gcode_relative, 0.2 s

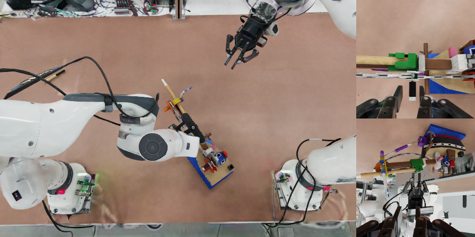R 371 -178 374, -73 56 -40, -60 -80 -2, 22. L 129 -10 208, 30 -27 -91, -83 -55 -11, 26. Camera -85 18 1042, 34 0 -94, -1 -100 -1

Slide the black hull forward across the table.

T1 G91 G1 X0.0 Y0.0 Z0.0 A0.0 B0.0 C0.0 S21.1
T2 G91 G1 X-3.9 Y5.3 Z15.8 A0.3 B0.1 C0.1 S25.7
